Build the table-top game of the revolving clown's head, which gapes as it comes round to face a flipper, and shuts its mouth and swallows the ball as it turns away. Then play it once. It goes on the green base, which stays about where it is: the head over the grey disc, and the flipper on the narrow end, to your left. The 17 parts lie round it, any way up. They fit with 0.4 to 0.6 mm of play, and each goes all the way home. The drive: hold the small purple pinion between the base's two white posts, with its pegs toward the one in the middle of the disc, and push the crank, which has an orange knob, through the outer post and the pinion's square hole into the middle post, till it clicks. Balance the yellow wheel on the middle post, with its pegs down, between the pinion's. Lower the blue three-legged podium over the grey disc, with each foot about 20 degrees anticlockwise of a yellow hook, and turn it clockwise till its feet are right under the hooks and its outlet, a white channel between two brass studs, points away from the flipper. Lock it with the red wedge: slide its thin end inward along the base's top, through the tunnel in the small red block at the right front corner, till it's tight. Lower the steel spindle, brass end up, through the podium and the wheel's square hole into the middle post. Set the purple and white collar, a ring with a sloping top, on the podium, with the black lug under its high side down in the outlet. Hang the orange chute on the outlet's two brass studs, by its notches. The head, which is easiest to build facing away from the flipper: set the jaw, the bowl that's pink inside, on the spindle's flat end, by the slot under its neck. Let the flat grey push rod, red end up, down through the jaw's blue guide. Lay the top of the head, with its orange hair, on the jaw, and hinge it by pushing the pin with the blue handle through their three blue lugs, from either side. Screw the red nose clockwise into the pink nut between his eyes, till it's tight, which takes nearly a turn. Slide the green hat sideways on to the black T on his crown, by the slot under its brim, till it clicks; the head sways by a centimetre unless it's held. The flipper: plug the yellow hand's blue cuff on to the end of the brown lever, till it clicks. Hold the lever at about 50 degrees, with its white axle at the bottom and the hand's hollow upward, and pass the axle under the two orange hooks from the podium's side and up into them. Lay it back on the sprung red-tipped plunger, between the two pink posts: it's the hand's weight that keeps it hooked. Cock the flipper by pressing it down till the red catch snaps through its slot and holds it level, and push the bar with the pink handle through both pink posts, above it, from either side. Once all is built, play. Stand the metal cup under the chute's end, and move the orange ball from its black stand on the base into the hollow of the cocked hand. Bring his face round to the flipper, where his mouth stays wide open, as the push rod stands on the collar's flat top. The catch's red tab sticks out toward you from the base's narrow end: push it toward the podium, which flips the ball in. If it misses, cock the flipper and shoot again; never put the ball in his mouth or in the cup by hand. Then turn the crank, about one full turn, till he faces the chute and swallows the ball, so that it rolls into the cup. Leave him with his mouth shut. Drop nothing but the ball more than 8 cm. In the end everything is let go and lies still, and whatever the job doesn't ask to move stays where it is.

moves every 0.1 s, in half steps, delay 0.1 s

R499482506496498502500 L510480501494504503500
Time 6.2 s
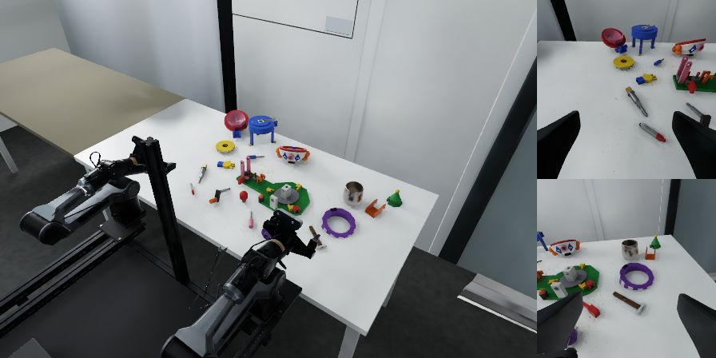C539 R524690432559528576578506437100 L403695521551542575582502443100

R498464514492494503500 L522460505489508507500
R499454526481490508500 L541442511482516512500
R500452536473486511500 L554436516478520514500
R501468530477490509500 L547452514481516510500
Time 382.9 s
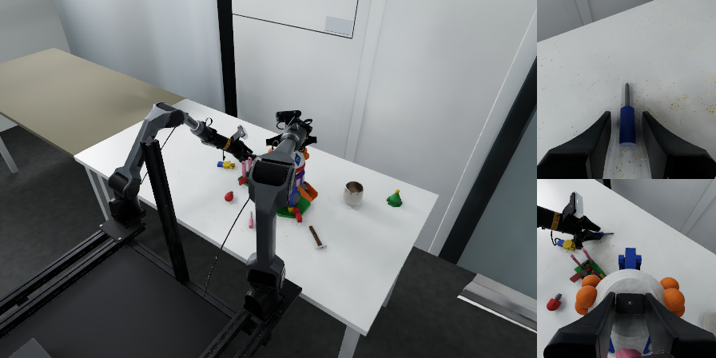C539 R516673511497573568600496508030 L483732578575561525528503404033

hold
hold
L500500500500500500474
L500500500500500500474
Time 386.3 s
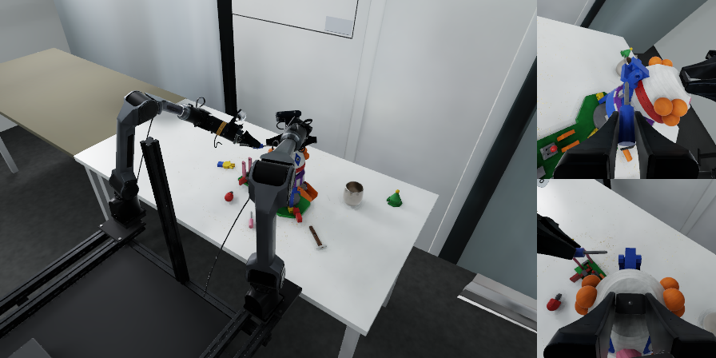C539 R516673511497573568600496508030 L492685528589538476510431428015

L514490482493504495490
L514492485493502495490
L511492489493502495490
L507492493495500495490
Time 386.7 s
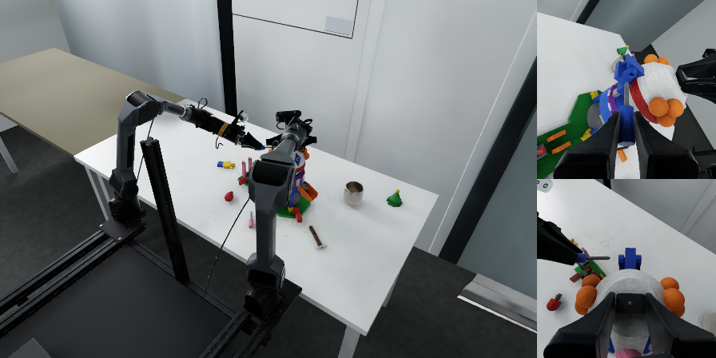C539 R516673511497573568600496508030 L493685526589537474508429430015

L504492496
L504492496
L502492496
L502492496
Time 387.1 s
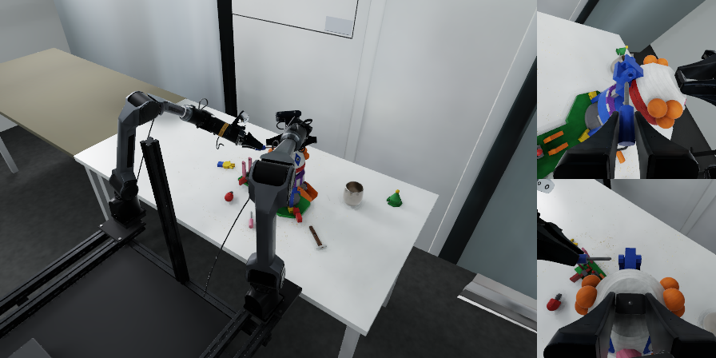C539 R516673511497573568600496508030 L494685526590536474508428431015

L502494496
L500496496
hold
hold
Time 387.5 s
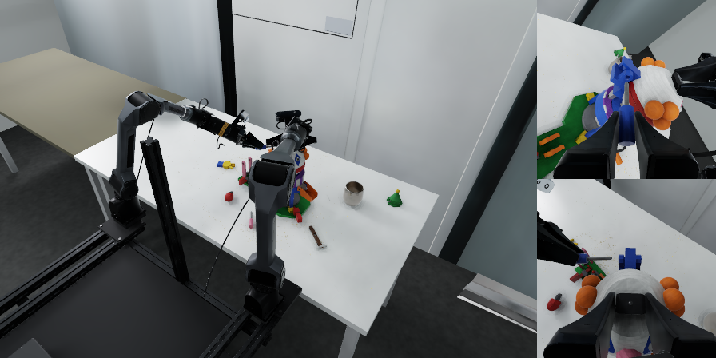C539 R516673511497573568600496508030 L494684525590534473507428431015

hold
hold
L504502500500502500490
L508502501502504500490
L512502501
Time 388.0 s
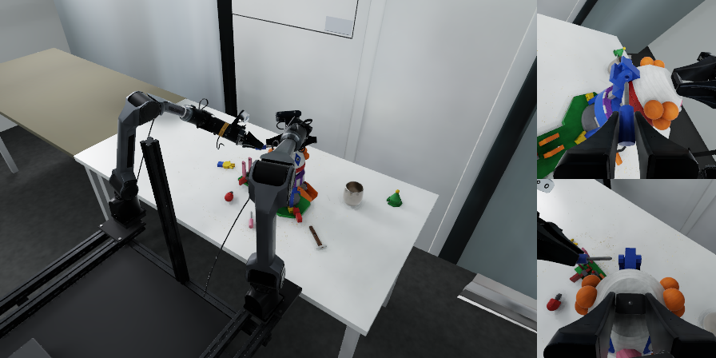C539 R516673511497573568600496508030 L494684525590534473507428431015

L514502502502506500490
L514502502
L514502502
L514502502
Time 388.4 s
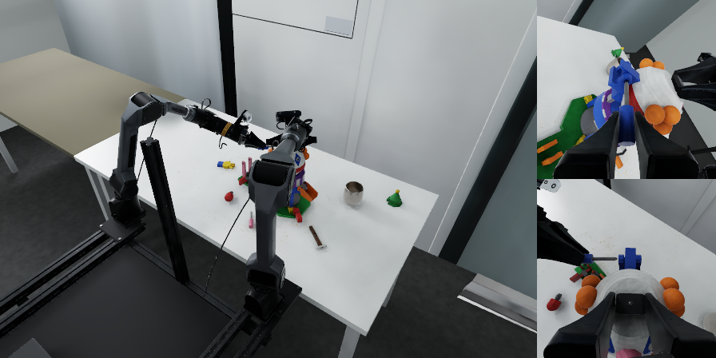C539 R516673511497573568600496508030 L497684526590534471505428431015

L514502500
L508502501
L504502500
L504500502
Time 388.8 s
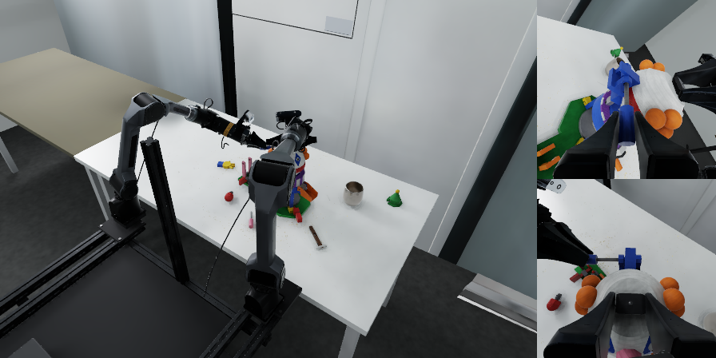C539 R516673511497573568600496508030 L498684525589533470504428431015

hold
hold
hold
hold
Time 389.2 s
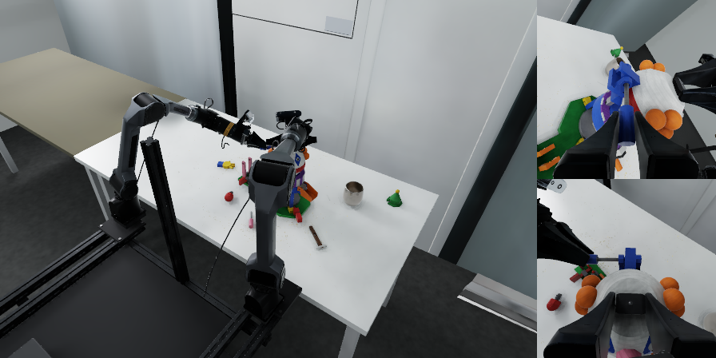C539 R516673511497573568600496508030 L498684526589534470504428431015

hold
hold
hold
hold
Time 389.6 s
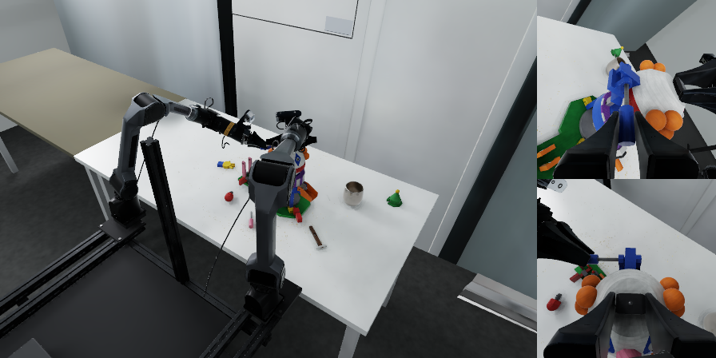C539 R516673511497573568600496508030 L499684526589534470505428431015

L510500501
L522500503
L528500501
L528500501
L522500501
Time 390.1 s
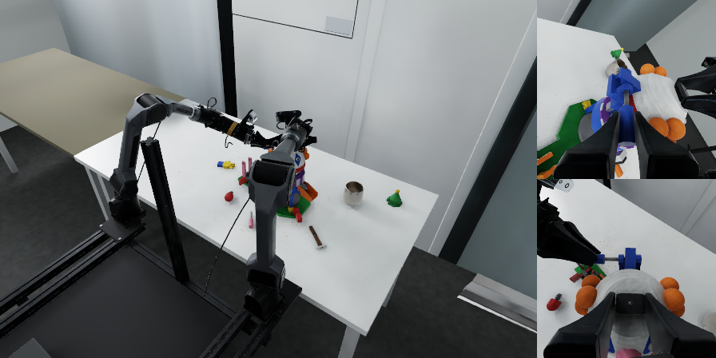C539 R516673511497573568600496508030 L503684526589534471505428431015

L518500500
L516500500
L514500500
L514498500
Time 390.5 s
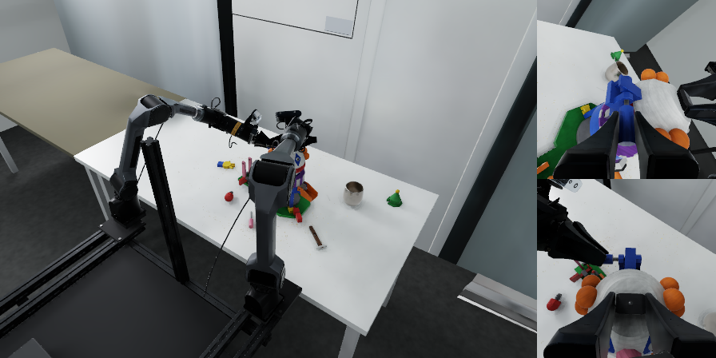C539 R516673511497573568600496508030 L506684526589534471505428431015

L516498500
L514498498
L510498499
L504498498
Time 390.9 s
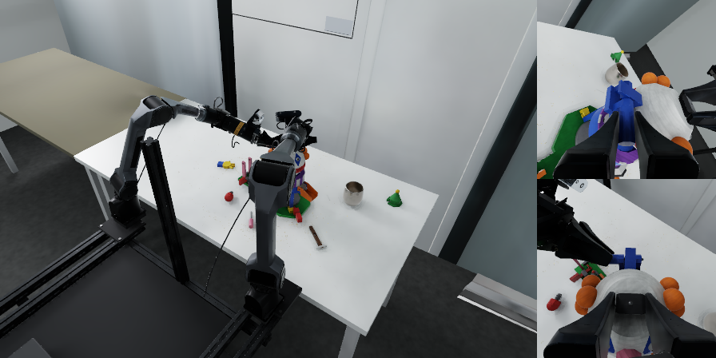C539 R517673511498573568600496508030 L508684526589535471505428431015

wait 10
L496500502
L492502503
L492502503500500500514
L492502503500500500512
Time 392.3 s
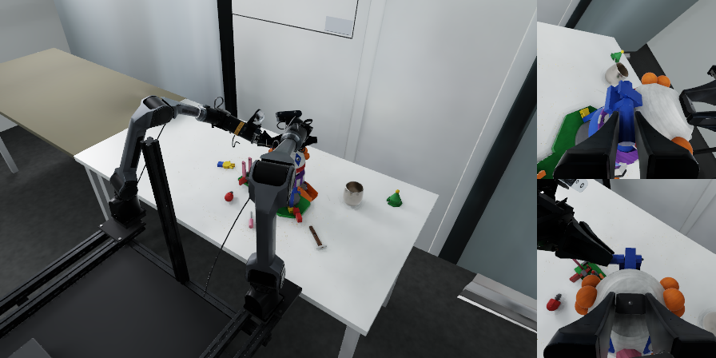C539 R517673511498573568600496508030 L508684526589535471505428430018

L492502503500500500508
L492502503
L492502503
L492504503
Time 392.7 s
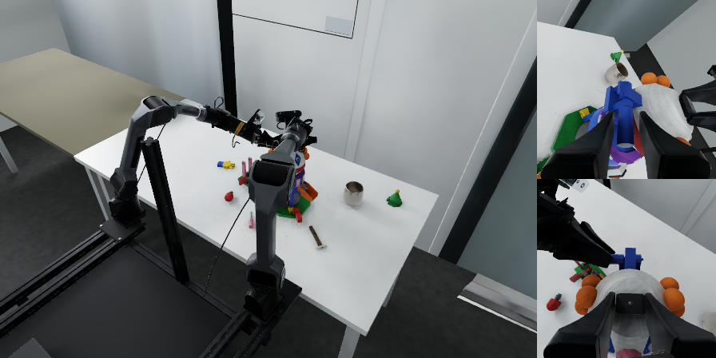C539 R517673511498573568600496508030 L508684526589535470505428430026

L477496509
L464486514
L456480517
L454480517
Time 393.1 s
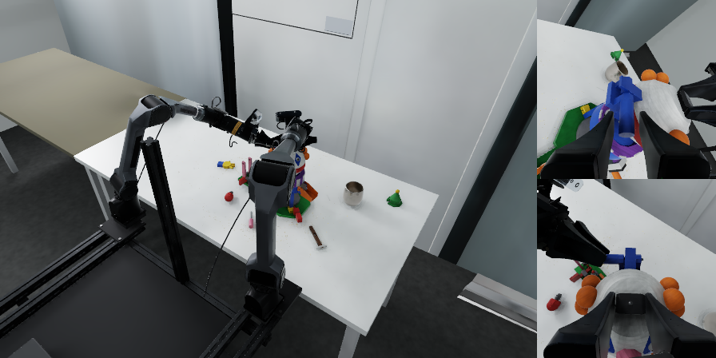C539 R517673511498573568600496508030 L504683528589534470505427431026

R500500500500500500514 L469490508
R500500502500500500512 L484498502
R500498502500500500507 L492502499
R500494502 L494504497
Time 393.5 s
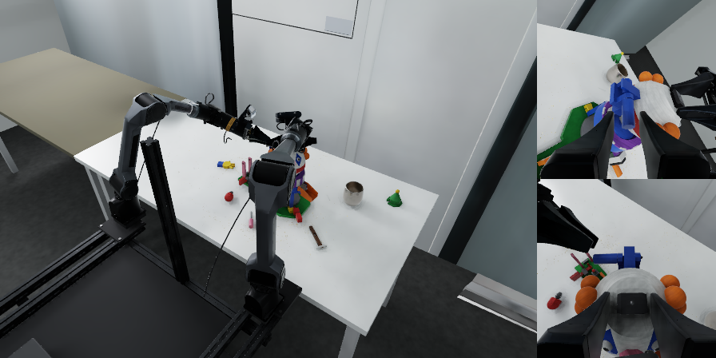C539 R516673510497574568600496508041 L500681529590534471505427431026

R502494502 L494504497
R502494502 L496502500
R502482498
R503472494
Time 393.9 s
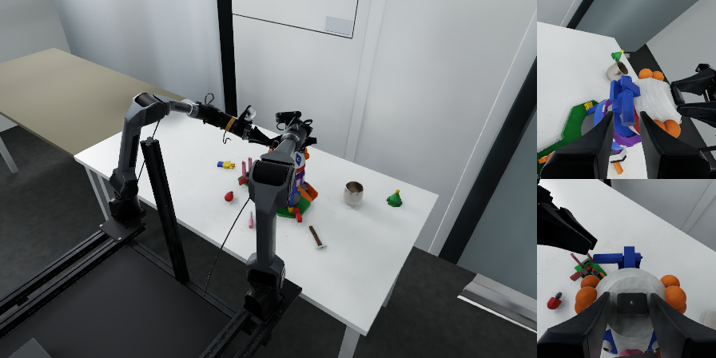C539 R516673510497574567600497509041 L499681529589535470505428431026

R503466492
R507466495
R508460497508504499500
R508456497508504499500
